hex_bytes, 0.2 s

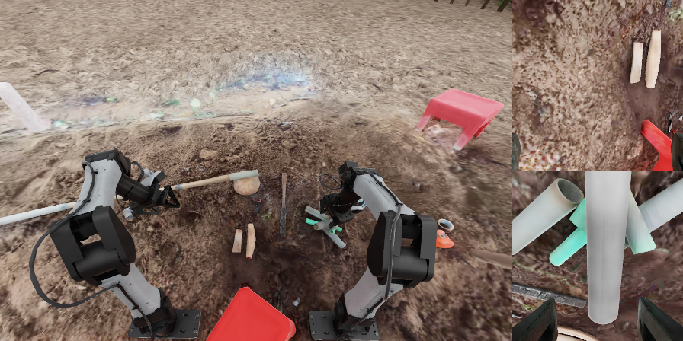R 274 713 402, -19 98 2, 36 9 -93, 54. L -291 634 391, 50 86 6, 86 -50 -3, 96. Camera 835, 1 75 66, 100 -2 0

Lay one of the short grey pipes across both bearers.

83381686D7B27DA81C75480080080080080080005D
